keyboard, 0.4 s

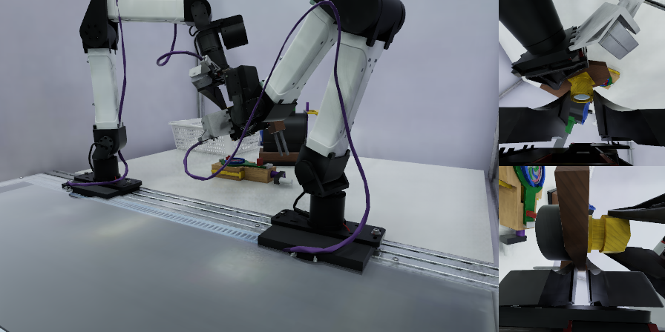R 32 93 934, 5 18 98, -30 -94 19, 14. L -40 71 940, 29 94 -18, -91 33 25, 44. Camera 284, 0 23 97, 100 0 0

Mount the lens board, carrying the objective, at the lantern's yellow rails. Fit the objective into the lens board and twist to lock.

R> r1 x14 L> d1 e1 x41
